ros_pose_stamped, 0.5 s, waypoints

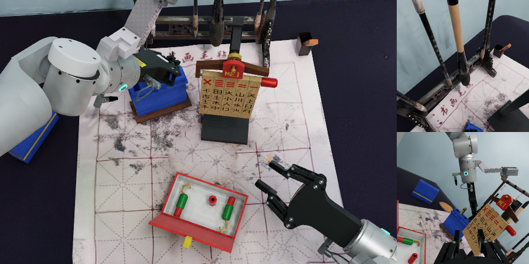R 367 -67 185, 63 77 8, 58 -54 61, 27. L 603 69 139, 51 -49 -71, -69 -73 0, 4. Camera 164 52 808, 41 -3 -91, -6 -100 0
right_pose: {position: {x: 0.3667, y: -0.0667, z: 0.1848}, orientation: {x: -0.485, y: -0.472, z: -0.732, w: 0.080}}
right_gripper: {position: 0.0272}
left_pose: {position: {x: 0.6029, y: 0.0687, z: 0.1392}, orientation: {x: 0.859, y: -0.341, z: 0.354, w: 0.144}}
left_gripper: {position: 0.0039}

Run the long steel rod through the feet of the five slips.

right_pose: {position: {x: 0.3668, y: -0.0667, z: 0.1848}, orientation: {x: -0.486, y: -0.472, z: -0.732, w: 0.080}}
right_gripper: {position: 0.0271}
left_pose: {position: {x: 0.6021, y: 0.0668, z: 0.1667}, orientation: {x: 0.859, y: -0.342, z: 0.353, w: 0.144}}
left_gripper: {position: 0.0000}
